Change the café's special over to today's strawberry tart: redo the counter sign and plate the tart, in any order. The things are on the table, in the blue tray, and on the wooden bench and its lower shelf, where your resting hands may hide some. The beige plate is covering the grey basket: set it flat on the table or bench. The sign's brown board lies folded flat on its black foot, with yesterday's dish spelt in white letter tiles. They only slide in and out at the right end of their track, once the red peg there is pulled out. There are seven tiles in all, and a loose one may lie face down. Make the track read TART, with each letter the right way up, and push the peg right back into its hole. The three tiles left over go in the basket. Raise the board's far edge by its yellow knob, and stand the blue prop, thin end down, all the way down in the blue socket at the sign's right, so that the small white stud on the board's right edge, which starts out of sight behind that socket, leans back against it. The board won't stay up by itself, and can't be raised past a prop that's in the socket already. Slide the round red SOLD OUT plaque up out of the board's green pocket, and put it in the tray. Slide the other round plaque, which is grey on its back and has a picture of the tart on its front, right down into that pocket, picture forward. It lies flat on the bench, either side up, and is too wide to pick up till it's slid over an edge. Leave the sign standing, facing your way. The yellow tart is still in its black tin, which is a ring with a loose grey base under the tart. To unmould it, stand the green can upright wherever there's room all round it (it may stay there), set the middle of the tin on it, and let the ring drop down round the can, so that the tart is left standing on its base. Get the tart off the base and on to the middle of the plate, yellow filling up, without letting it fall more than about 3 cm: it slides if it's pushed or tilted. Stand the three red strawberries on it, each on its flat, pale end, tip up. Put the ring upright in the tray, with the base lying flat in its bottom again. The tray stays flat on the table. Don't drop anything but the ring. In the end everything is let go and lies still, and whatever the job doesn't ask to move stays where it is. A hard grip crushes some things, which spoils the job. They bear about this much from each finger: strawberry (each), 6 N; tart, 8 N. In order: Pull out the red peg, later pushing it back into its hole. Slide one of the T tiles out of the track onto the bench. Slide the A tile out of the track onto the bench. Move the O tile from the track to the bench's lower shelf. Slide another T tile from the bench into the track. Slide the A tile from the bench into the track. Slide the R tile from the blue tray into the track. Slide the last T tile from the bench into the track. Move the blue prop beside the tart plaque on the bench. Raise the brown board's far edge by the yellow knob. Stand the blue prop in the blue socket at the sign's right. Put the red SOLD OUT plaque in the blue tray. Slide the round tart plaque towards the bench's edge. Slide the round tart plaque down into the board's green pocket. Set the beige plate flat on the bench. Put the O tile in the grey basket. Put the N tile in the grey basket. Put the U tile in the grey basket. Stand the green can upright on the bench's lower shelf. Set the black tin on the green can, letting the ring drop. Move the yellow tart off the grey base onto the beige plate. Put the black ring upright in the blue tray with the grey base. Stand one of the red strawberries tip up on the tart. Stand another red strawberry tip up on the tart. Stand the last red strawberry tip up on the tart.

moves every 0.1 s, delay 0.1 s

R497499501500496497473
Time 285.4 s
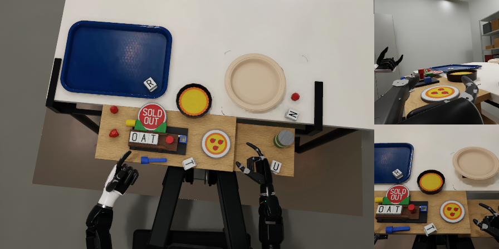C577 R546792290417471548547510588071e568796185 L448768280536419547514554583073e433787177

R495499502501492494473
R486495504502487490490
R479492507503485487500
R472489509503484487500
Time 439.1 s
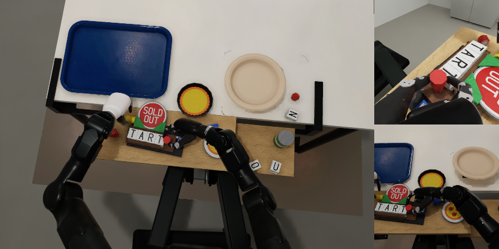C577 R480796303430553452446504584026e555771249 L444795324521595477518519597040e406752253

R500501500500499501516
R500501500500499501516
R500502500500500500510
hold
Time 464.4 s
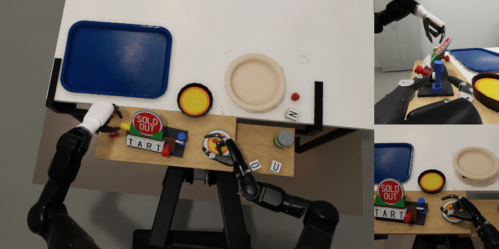C577 R513784299403502524524503597032e601767237 L440778316551585488510508599031e396753240

L510493514482501495500
L512493513482501495500
L512494512481501495500e515469535
L513494511483501495500e515467533
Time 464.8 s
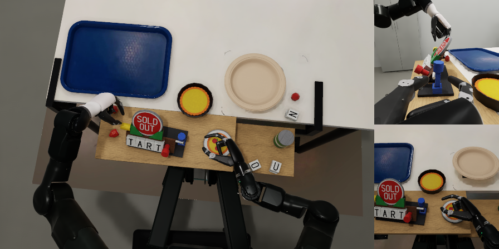C577 R513784299403502524524503597032e601767237 L442778319556575465511535593031e402746253

L504495510490500499500
L505494508490500499500
L508497505487501497500
L511498505488501497500e519479522
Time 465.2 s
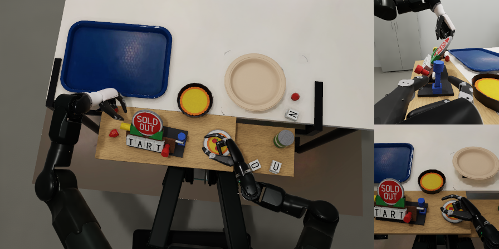C577 R513784299403502524524503597032e601767237 L443777322559564451512553584031e408736263

L512498504490501497500e517479519
L506499503490501499500
L505499503494500499500
L507498502
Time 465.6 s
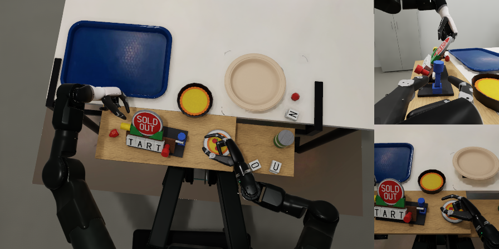C577 R513784299403502524524503597032e601767237 L446777323561555443514563576031e413731269

L505499500
L503500499
L502501499
L502501499
L502501499
hold
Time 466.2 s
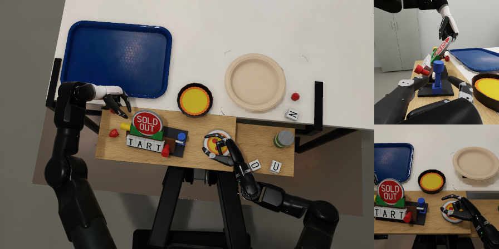C577 R513784299403502524524503597032e601767237 L446777323561555443515563576031e415731270

hold
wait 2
L505503497
L509505495
L509506495
